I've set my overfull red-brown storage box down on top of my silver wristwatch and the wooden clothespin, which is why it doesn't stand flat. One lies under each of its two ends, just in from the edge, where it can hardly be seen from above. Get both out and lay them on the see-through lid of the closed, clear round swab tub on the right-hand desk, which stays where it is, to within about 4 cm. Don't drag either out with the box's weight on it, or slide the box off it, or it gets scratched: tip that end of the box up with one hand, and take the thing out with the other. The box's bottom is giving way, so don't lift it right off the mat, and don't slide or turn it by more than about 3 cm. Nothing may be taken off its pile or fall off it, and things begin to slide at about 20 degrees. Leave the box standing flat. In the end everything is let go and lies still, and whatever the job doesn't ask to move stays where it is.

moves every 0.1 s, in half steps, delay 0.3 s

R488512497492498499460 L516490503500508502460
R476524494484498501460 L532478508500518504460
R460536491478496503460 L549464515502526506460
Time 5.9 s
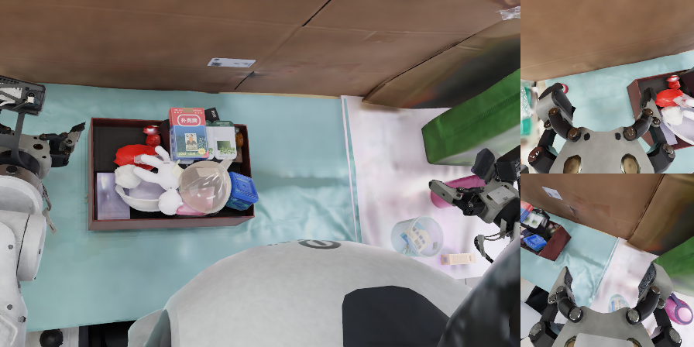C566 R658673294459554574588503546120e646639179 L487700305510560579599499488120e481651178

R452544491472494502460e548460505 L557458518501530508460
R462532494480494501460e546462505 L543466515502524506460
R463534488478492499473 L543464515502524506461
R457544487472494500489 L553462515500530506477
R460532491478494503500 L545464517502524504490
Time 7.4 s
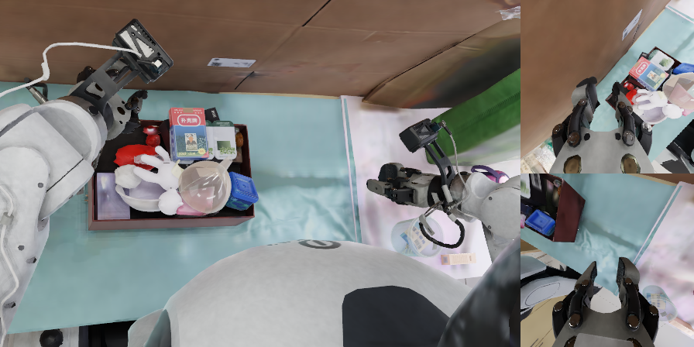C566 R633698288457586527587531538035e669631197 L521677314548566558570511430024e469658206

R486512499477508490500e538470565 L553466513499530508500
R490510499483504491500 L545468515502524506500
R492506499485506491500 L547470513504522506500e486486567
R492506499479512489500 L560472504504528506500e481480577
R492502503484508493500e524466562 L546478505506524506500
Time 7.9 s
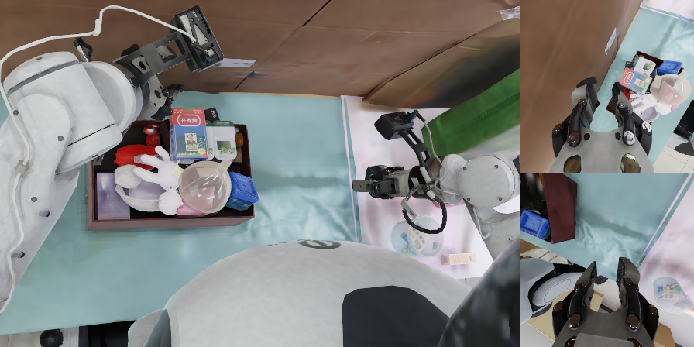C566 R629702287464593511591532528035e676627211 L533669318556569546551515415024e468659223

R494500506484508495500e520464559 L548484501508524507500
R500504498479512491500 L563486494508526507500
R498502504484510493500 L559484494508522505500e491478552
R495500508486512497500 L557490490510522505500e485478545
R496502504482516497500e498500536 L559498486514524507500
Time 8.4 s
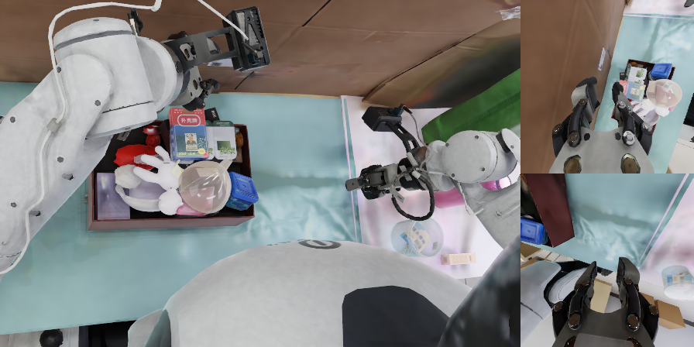C566 R627704286472596497595528512035e679623223 L548663317562570536530521407024e467656237

R494502506484514497500e502494536 L563498482512524505500
R500500506486514497500 L564500476514522503500
R498500504486516501500 L566504474516520501500e507492520
R496502504486516503500 L568506468514522501500e505490522
R496502504484516503500e498496524 L562512470516520503500
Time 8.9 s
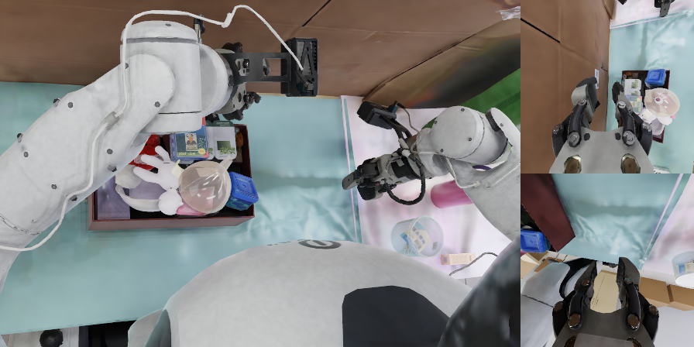C566 R626704286474595486597526496035e678624231 L563662314566568531511533406024e469653245

R496500504484518503500e500490526 L564512468516518501500
R504500506486518499500 L567514462516520501500
R500500504492510499500 L542512475510512501500e501492514
R496502502492510501500 L542514475510514501500e499488520
R498502500486516503500e501492518 L550516475516518503500
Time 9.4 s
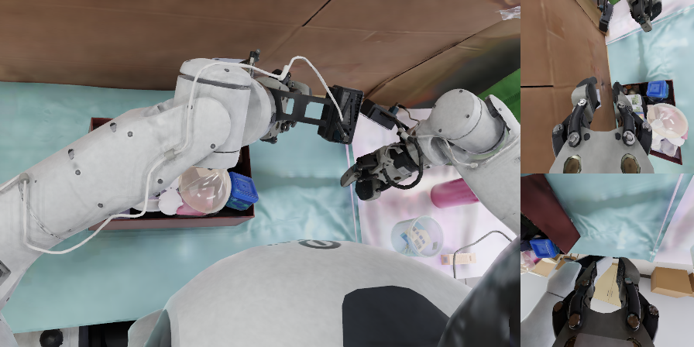C566 R626704286469592477594525477035e677626236 L580664306571564530494547412024e473653248

R498502502484518503500e501488522 L556518468516520503500
R504502504482520499500 L556524468516524505500
R498500504480522501500 L556534468518530507500
R496502504488514503500 L537524478512520505500e506480534
R496502504486516503500e499492516 L523530485509520509500e501472542
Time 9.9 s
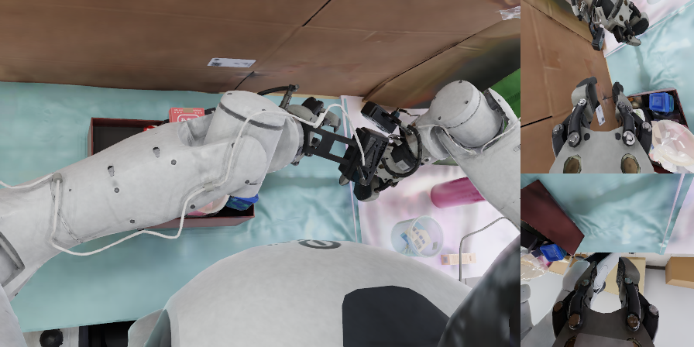C566 R625705285464588469589522461035e676626239 L593667299574562526480557421024e476651253

R496502500480524503500e499492520 L523542487515528513500
R504502504478526501500 L510556495515532519500
R500502504478526503500 L500556498511532521500
R494504504476526502500 L481558513509530523500e500442560
R496504502476526502500e495498518 L471562514506530524500e500432564
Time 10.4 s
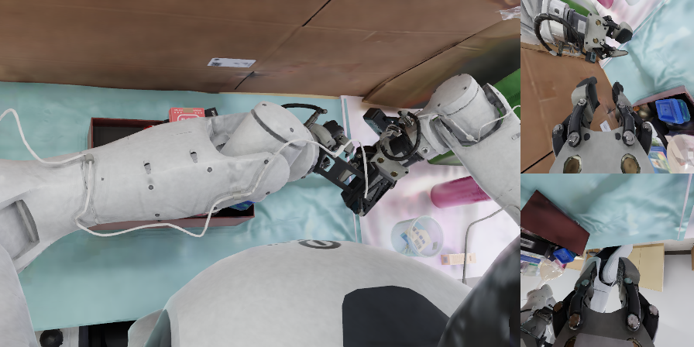C566 R624705285456581462579516441035e675626243 L601677294574566515457563436024e478645262

R496502504478526505500e497494518 L456564525508528529500
R504504502478526501500 L454564525506528528500
R502502502486516499500 L475536518505516516500
R492506501488516499500 L475532516507514518500e518448535
R486508503484524499500 L471542510506522524500e531436542
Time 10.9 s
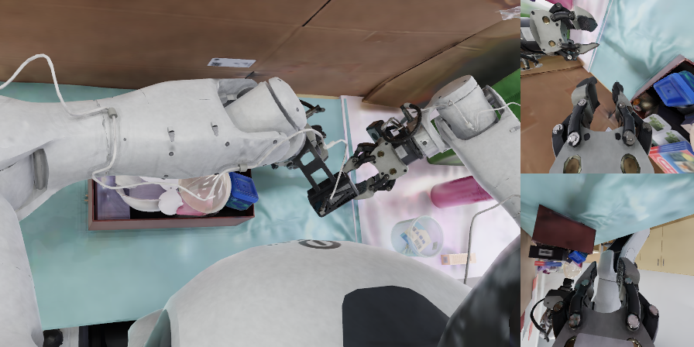C566 R623706285444571458562502421035e674626246 L594692296561580500429554455024e480632274

R492514501488524493500 L467540520514524531500
R492518503497522490500 L471532516516520533500
R482516501501518490500 L482516507516516531500
R478516501501518488500 L488508503520512531500e555452520
R474516500505516488500 L492500501522512531500e559450518
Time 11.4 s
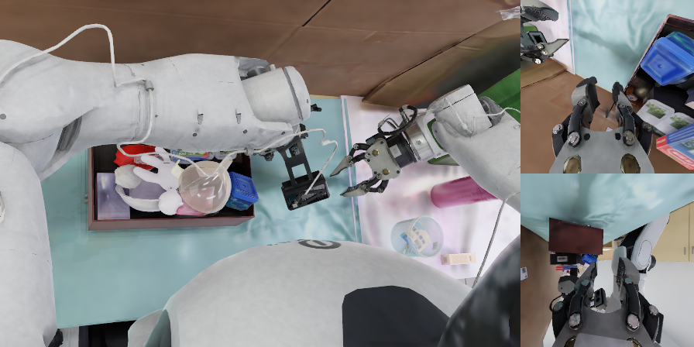C566 R619709286437569464544494411035e675621250 L587701299541591498412539472024e488620281

R474518500507512488500 L490496503524514534500
R470518498507514488500 L492496503522510531500
R468520498509514487500 L494496502522510531500
R466522498509514485500 L488506505524512532500
R466520498509514487500 L488512507522512528500
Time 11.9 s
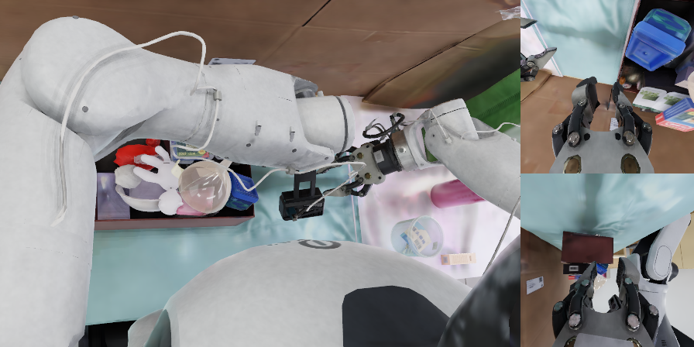C566 R612714287441578477529494405035e677618248 L585702298514598511402516485024e502610284

R476512496507510492500 L488510505515508517500
R486506495504506496500 L491512507507502509500
R490506499502504496500e499492508 L492518503e522484493
R492504497502502496500e499492510 L494520498e520484493
R494502502502502496500 L492514505
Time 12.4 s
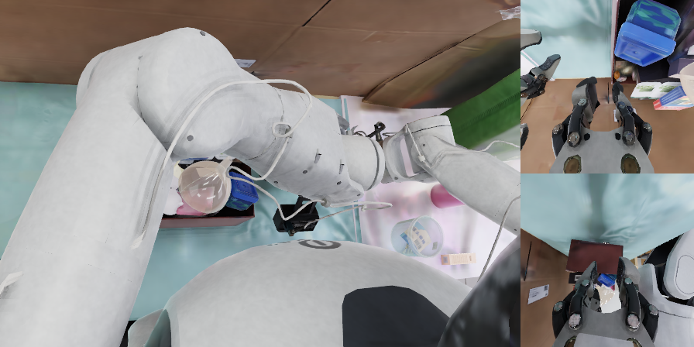C566 R606718287448585489518499402035e678618246 L583705298497597525400499493024e517602282

R492500501 L494512504
R494502502502502498500 L496510500
R492502501 L496510498
R492502497 L496510500
R494504498500502498500 L496512500e508496497
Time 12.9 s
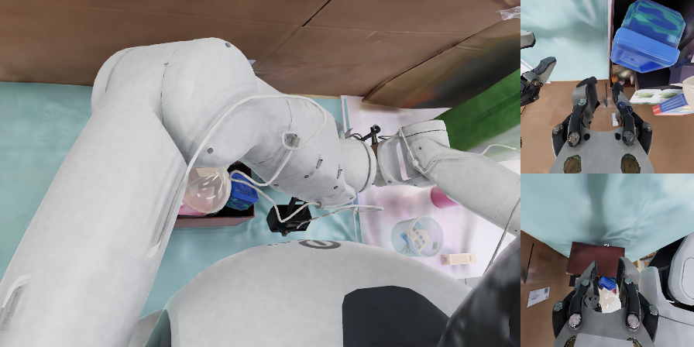C566 R605720287450586492516500401035e678617247 L582708298497597525400498493024e520601281

R494502498 L498508500e508492497
R494500496
R496500498
hold
hold
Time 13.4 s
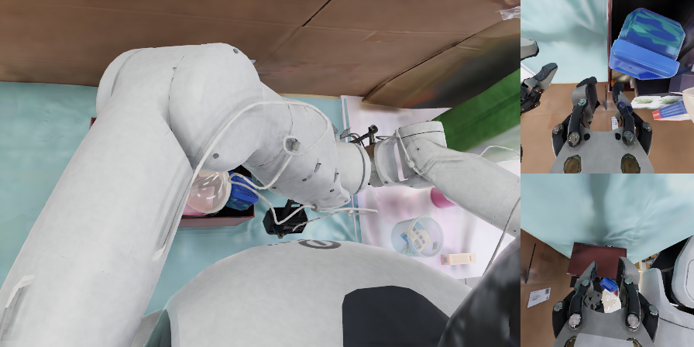C566 R604720287451587493515500401035e677618247 L582710297497597525400498493024e521601281

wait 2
L498506500
L496510500
L494514500
L496514498
L496510498
L498510498
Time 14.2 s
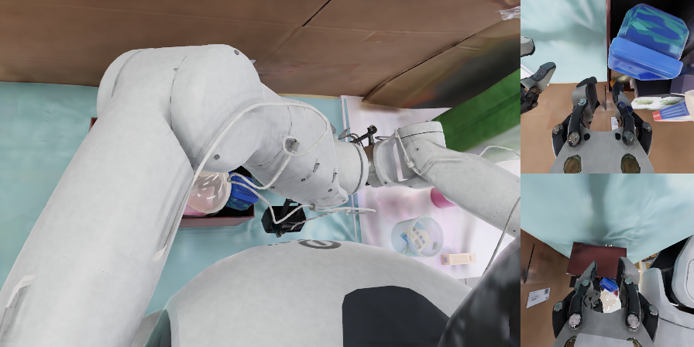C566 R603720287451587492515500401035e677618247 L581712298497597525400498493024e521601281

L500512498
L500514496
L500514496
L498514498
L500514498
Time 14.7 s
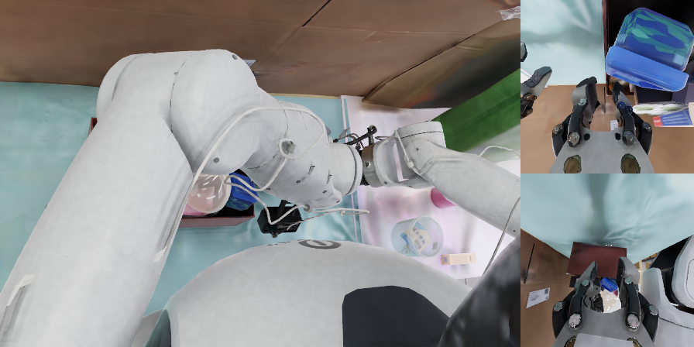C566 R603720287451587492515500401035e677618247 L581714298497597525400498493024e521603280

L500516496
L500516496
L498512496
L500510498e492516499
L500510498e492518499
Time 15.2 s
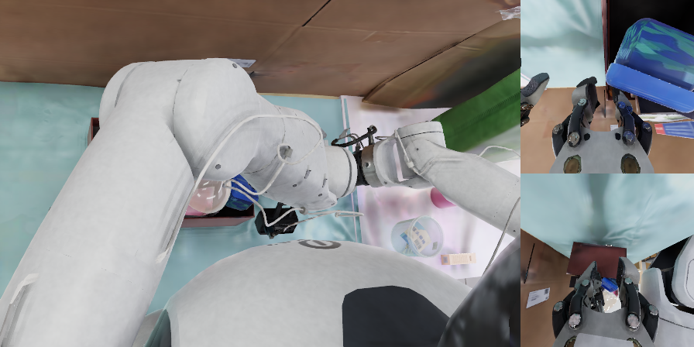C566 R603720287451587492515500401035e677618247 L581718297497597525400498493024e521606280

L498508496
hold
hold
hold
L498500502500500500476
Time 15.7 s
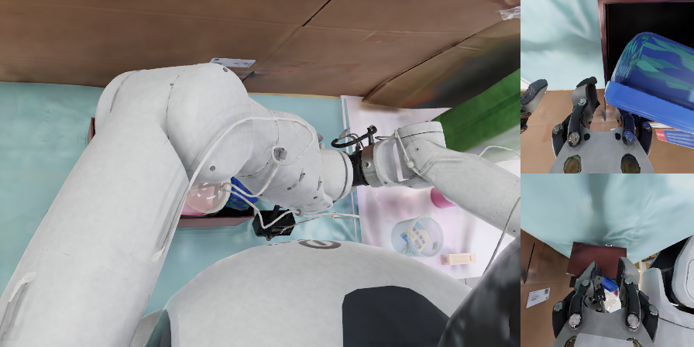C566 R603720287451587492515500401035e677618247 L581720297497597525400498493024e521608279

L498500500500500500476
L496492500500500496487
L498484498501500492500
L494476500501498492500
L492472499501498490500
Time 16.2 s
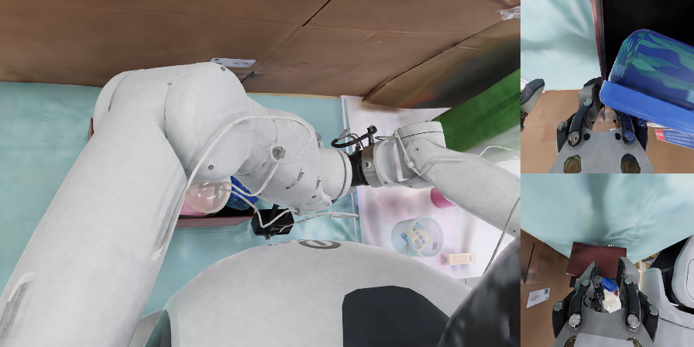C566 R603720287451587492515500401035e677618247 L580719297498597525400499493003e519607280

L490468499499500488498
L488466499499500486498
L486464501501498486498
L486464499501498486498
L486466499501500486498
